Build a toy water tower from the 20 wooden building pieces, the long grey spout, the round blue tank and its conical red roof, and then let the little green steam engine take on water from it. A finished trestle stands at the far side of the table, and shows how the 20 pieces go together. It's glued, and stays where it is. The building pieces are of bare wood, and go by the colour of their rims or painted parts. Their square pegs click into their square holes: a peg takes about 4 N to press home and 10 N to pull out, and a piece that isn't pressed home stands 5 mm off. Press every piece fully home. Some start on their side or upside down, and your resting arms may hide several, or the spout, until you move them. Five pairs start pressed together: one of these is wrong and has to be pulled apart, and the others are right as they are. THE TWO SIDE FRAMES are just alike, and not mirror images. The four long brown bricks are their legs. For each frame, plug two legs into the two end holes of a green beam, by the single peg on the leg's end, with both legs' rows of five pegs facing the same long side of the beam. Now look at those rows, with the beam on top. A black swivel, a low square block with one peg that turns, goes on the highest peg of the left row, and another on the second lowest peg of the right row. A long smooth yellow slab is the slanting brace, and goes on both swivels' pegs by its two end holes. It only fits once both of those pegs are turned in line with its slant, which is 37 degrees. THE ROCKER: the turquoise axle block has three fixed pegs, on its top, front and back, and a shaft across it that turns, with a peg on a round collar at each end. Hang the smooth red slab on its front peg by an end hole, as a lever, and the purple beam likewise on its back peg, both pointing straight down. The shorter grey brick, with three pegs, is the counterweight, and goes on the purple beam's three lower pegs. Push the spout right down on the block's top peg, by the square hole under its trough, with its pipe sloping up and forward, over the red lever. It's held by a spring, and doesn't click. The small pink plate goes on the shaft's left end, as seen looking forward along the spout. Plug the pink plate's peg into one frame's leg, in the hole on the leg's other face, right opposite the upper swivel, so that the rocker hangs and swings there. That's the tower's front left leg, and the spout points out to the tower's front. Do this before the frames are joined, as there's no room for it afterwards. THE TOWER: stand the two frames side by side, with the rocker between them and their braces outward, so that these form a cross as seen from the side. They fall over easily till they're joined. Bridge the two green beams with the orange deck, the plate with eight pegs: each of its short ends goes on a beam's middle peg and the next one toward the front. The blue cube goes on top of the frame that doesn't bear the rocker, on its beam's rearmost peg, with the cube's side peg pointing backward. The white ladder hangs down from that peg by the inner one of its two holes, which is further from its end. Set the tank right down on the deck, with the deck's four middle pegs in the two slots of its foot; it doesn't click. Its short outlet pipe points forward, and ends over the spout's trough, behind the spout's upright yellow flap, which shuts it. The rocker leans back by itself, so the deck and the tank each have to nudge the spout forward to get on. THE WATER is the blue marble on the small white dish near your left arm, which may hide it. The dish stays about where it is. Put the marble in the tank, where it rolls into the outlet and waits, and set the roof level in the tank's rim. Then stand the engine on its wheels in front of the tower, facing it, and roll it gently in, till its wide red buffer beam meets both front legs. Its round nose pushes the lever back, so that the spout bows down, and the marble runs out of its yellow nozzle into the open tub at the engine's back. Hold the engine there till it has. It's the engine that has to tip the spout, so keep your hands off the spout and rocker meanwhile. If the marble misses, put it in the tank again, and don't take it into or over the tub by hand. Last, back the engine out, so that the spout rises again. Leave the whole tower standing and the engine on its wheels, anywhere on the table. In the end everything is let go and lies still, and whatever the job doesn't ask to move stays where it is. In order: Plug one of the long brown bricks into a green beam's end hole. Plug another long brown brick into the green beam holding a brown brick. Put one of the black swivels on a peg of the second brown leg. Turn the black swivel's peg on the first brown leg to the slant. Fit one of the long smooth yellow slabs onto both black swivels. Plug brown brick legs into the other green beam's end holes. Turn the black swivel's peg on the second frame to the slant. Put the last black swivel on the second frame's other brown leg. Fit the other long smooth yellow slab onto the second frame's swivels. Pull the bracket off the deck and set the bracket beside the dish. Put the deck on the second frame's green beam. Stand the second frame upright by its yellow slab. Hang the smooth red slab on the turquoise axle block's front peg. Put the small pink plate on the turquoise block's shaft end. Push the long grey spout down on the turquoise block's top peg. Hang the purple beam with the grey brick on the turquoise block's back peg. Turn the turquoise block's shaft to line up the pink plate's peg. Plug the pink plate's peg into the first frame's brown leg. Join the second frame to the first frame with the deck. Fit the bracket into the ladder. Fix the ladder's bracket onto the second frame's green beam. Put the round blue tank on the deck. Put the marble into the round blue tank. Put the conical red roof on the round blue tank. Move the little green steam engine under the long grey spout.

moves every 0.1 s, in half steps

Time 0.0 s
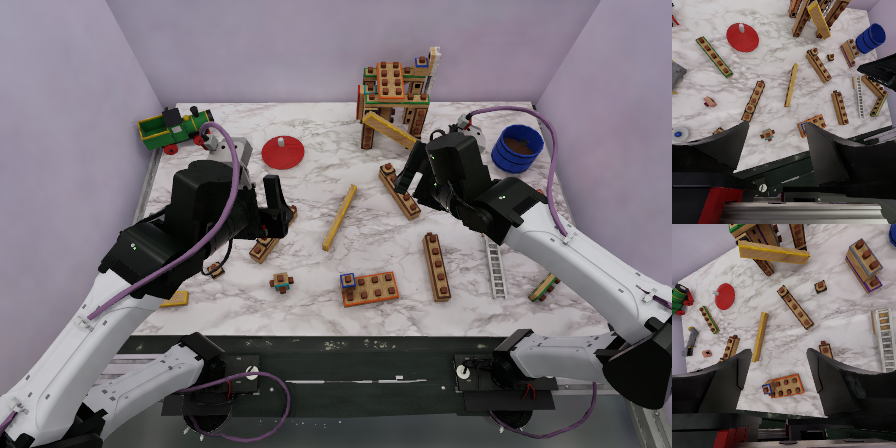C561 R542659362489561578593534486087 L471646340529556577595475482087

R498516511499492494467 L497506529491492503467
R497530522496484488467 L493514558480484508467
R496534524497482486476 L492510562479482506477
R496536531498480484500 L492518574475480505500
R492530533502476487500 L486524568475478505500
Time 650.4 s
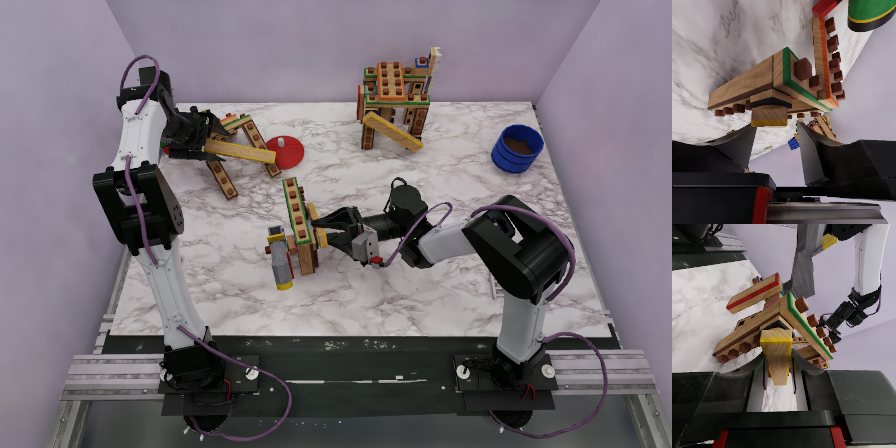C561 R489680345402503478485420558031 L430686408525590535512461591062

L508524503
L508522503
L508522503
L506522502
L503518502
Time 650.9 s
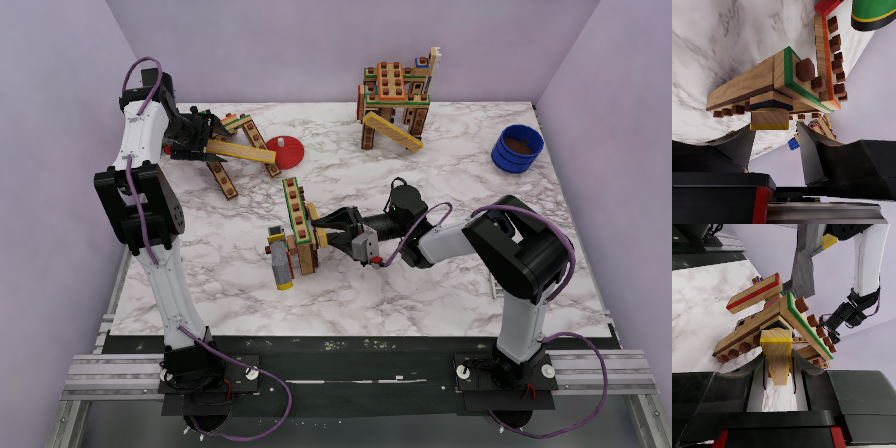C561 R489680345402503478485420558031 L431687409526590535512461591062

L502514501
L500514500
L500512500
L500514500
L501512498
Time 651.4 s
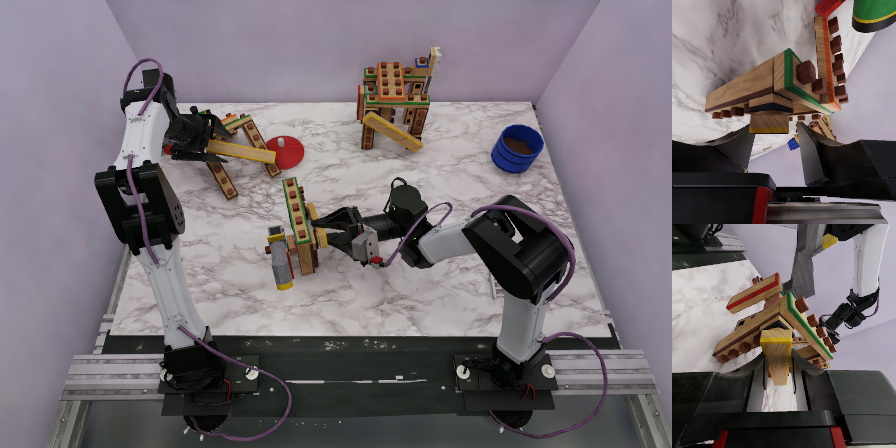C561 R489680345402503478485420558031 L431688409526590535511462592062

L501508498
hold
hold
L500500500500500500460
L500500500500500500460
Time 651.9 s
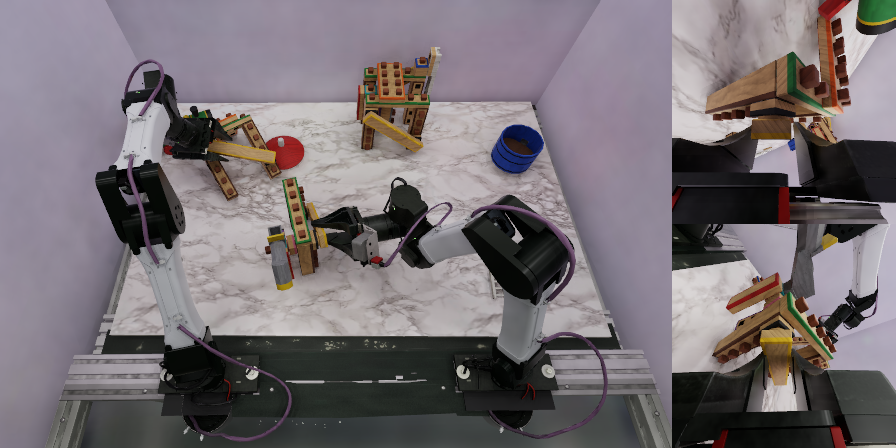C561 R489680345402503479485420558031 L431689409526590534511462592041

L500500500500500500460
L500500500500500500470
L500500500500500500470
L500500500500500500470
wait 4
L506488492
L510478485
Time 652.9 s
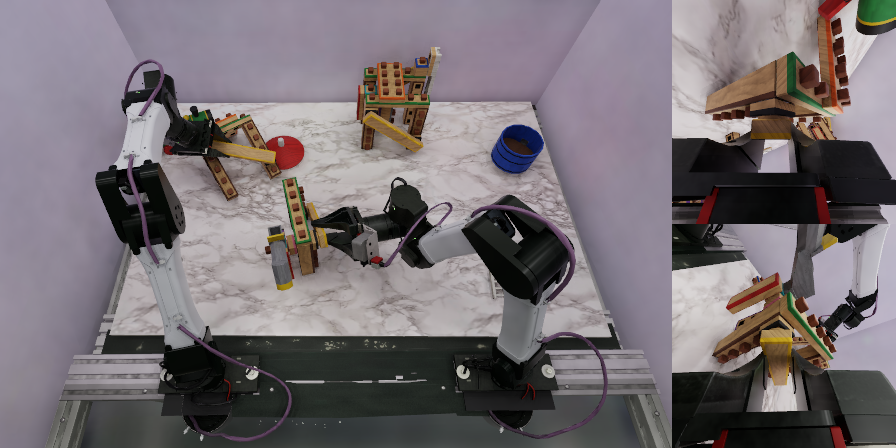C561 R489680345402503479485420558031 L431689409526590534511462592031

L517464471
L523450458
L529436442508506503490
L529420435518512505490
L513416444533518508490
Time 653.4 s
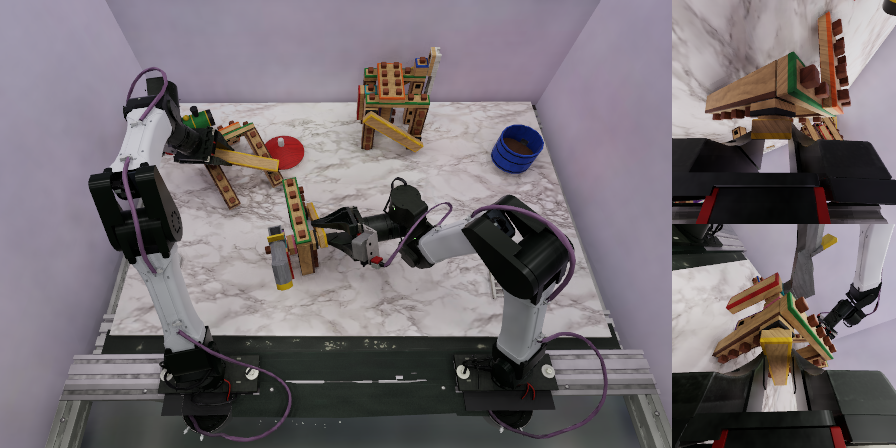C561 R489680345402503479485420558031 L434688400525591532512465593031

L496412463548522510490
L482414488562526512490
L476410503572528514490
L468406508578530513490
L469404511580530513490
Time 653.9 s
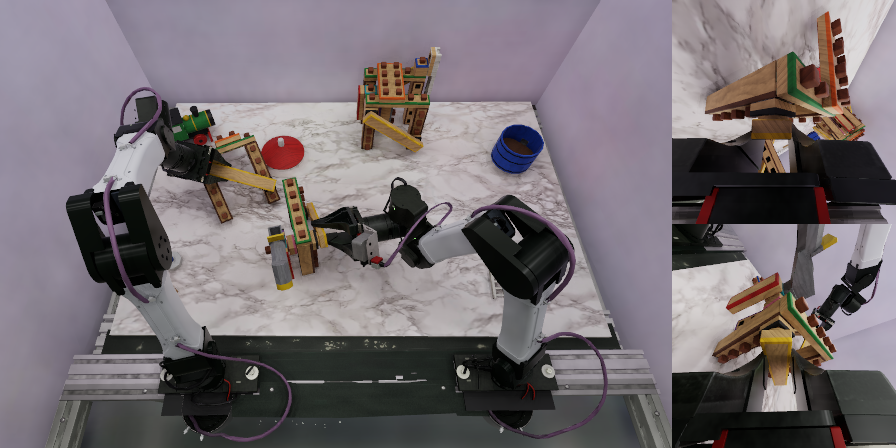C561 R489680345402503479485420558031 L433686389525587544526451583031

L470404509582532514490
L471408507581534515490
L471414504582534518490
L465418503582534521490
L460424502583534524490
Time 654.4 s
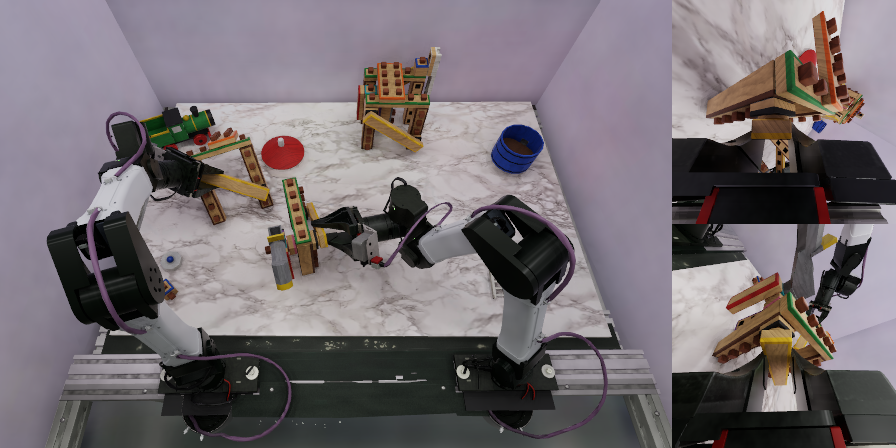C561 R489680345402503479485420558031 L431682383531571563537430561031

L457428500583534526490
L452434497584532529490
L448440495584532532490
L443448496582530535490
L442454497580526539490
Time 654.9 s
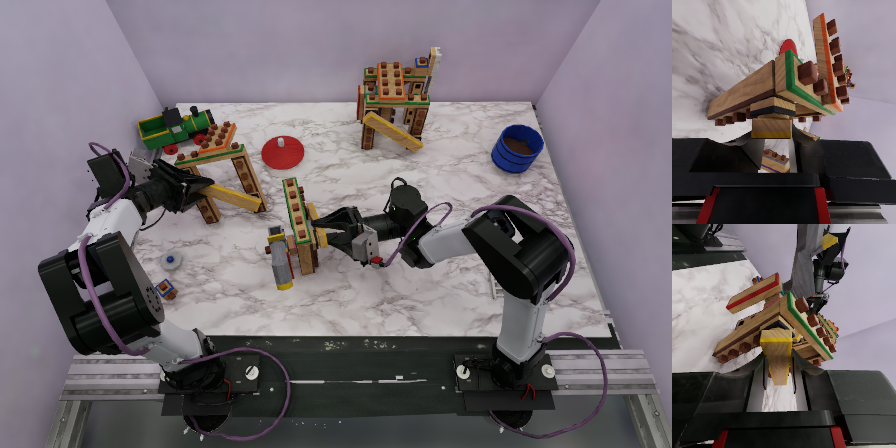C561 R489680345402503479485420558031 L427680376542550576544416531031

L449456505568520538490
L457466507558514536490
L462472511548510532490
L467474509543510526490
L474470509534508520490
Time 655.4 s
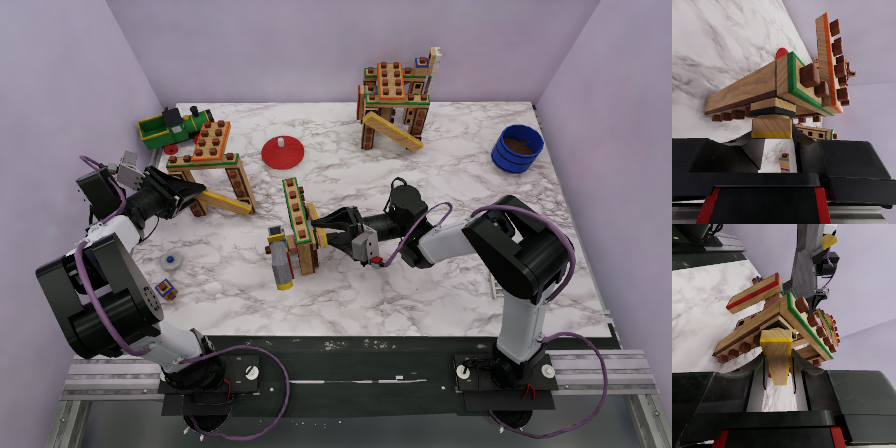C561 R489680345402503479485420558031 L422681374541539582555417512031

L480474508529508514490
L484478509526508512490
L487482508524508511490
L487486508522506510490
L488488507518504509490
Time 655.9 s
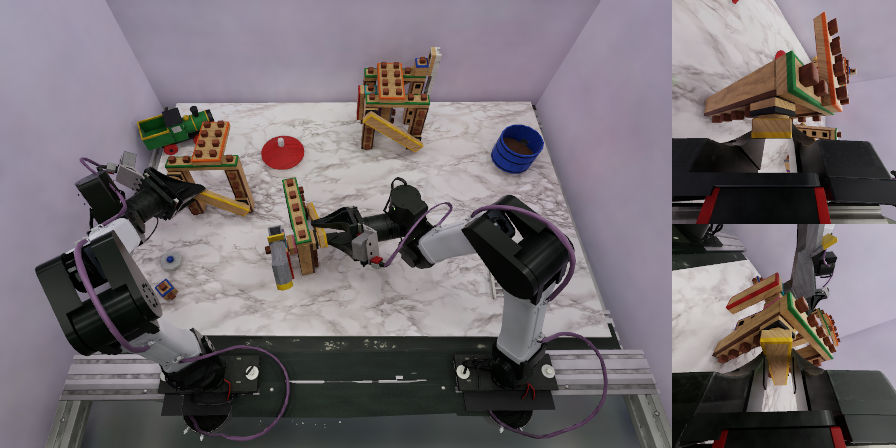C561 R489680345402503479485420558031 L422682375542536583557418506031

L487486506516504508490
L487486506514502507490
L487486506514502507490
L487484506514502507490
L487484506513502506490
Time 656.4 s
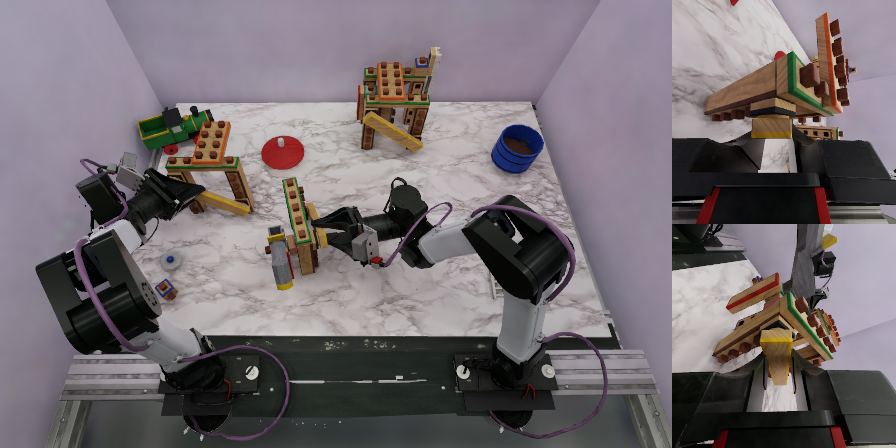C561 R489680345402503479485420558031 L422682375542534584557418505031

L487484506513502506490
L491484503510502507490
L497482505509502504490
L502482504508504503490
L505484503506504502490
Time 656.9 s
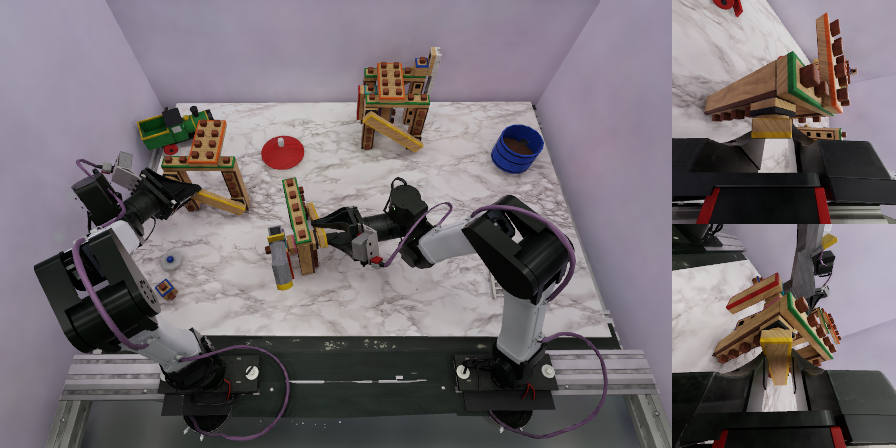C561 R489680345402503479485420558031 L419682375540533585560420503031

L506486502
L507488500
L507488500
L506488499
L504488501
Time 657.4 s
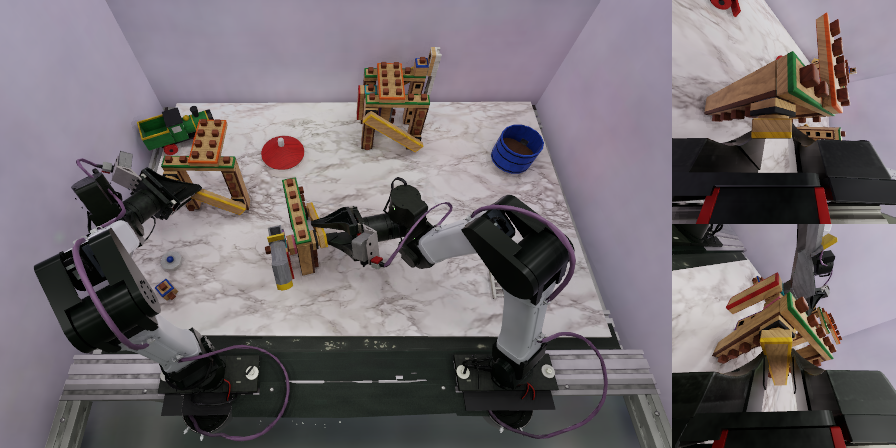C561 R489680345402503479485420558031 L420682375541532585560420501031

L504490501
L502490501
L502492501
L499494502
L499496502
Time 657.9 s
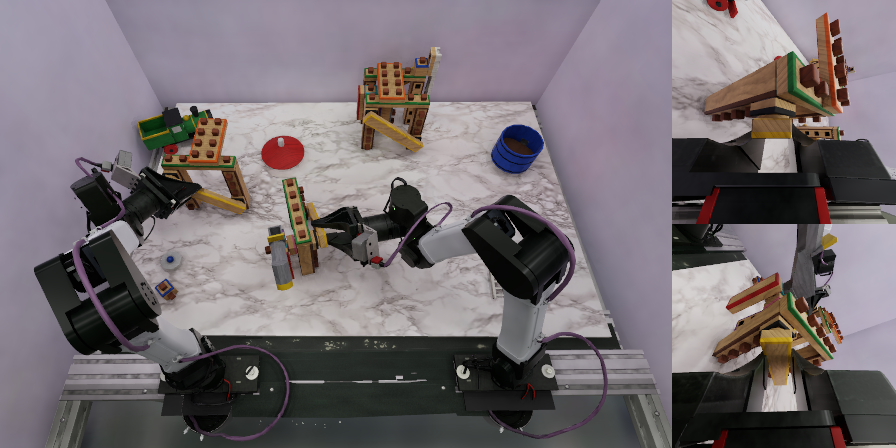C561 R489680345402503479485420558031 L420681375542531585560420500031

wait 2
L500502500
L500506500
L498510499
L498514499501500498490
L498518499
L500520500
L499528497
L501534496
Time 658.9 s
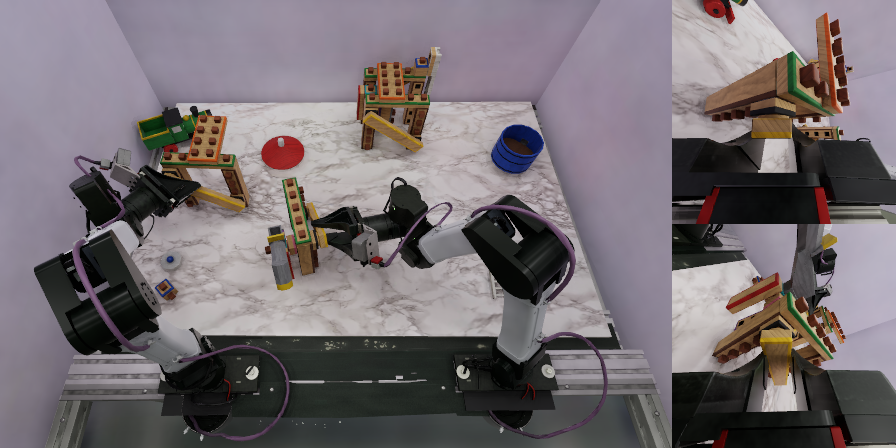C561 R489680345402503479485420558031 L420679376542529586561421497031

L502536494496498495490
L502538494494498494490
L501538491493498493490
L500536493493498493490
L501534491491498492490
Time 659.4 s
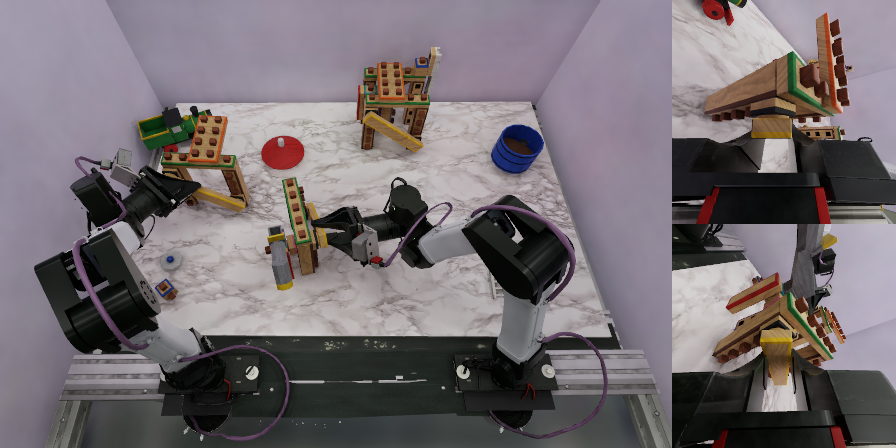C561 R489680345402503479485420558031 L420680376542528586561421496031

L500534493491498492490
L500532493491498492490
L499520494493498496490
L498506496
L498506496
